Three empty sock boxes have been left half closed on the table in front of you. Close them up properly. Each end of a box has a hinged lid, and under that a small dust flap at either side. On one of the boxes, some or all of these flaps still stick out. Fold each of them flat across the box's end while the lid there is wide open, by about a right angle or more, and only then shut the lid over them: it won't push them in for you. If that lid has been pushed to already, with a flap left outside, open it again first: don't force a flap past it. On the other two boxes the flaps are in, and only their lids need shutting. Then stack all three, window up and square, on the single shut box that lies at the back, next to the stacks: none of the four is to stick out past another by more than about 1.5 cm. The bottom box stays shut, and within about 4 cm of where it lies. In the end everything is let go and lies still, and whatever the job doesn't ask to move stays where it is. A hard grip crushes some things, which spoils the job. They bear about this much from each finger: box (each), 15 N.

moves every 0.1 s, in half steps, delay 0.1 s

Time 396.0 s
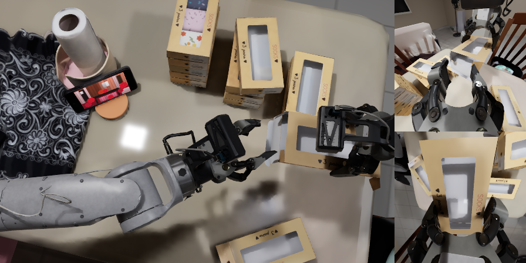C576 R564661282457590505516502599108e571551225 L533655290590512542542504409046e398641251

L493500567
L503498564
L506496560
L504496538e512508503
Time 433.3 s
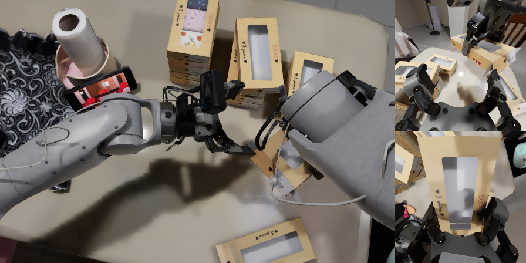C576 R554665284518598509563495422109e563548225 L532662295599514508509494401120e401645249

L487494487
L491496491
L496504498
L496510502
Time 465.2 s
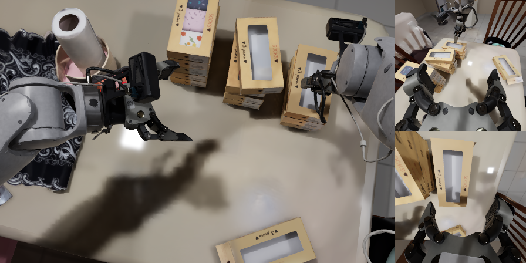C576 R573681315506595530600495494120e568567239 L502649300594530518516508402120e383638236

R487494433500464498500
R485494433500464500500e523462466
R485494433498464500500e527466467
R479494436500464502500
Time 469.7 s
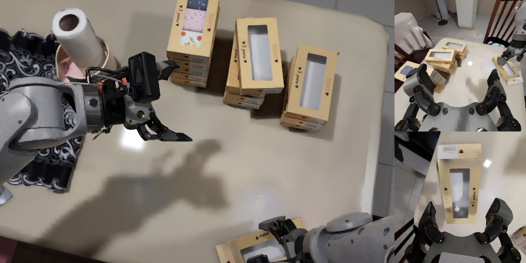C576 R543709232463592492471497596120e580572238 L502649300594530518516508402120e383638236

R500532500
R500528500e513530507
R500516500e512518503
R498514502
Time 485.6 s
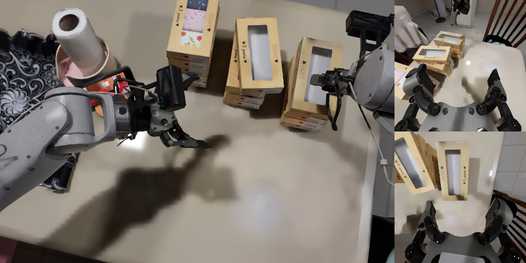C576 R575666315508592538597501478119e583561228 L510661299594531517516505401121e392647236

hold
hold
hold
hold
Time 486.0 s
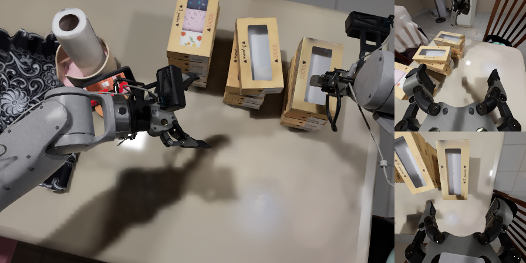C576 R574666314508592538597501478119e583561228 L510661299594531517516505401121e392647236

hold
hold
hold
hold
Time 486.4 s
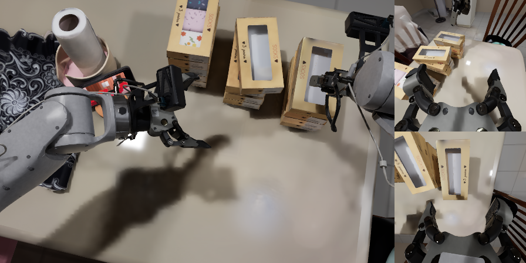C576 R574666314508592538597501478119e583561228 L510661299594531517516505401121e392647236

hold
hold
hold
hold
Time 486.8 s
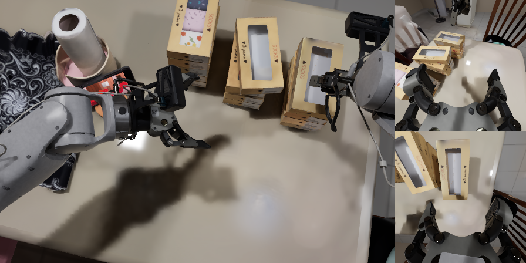C576 R574666314508592538597501478119e583561228 L510661299594531517516505401121e392647236

done
